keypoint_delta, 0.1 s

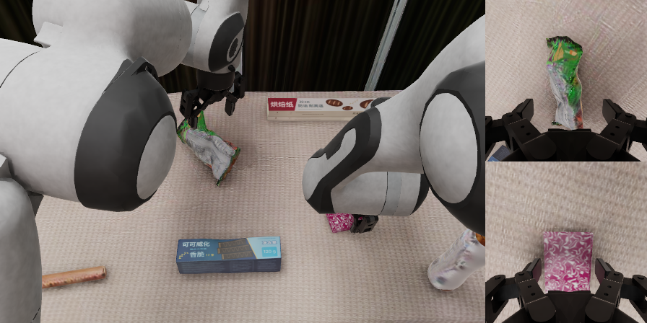R 231 801 432, 0 100 0, 24 0 -97, 67. L -66 702 612, -12 99 -9, 81 15 56, 85. Camera 821, 0 82 58, 100 0 0

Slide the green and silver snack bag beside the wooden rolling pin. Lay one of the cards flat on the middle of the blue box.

R500500500499500504501500495 L498510497496498498505500502
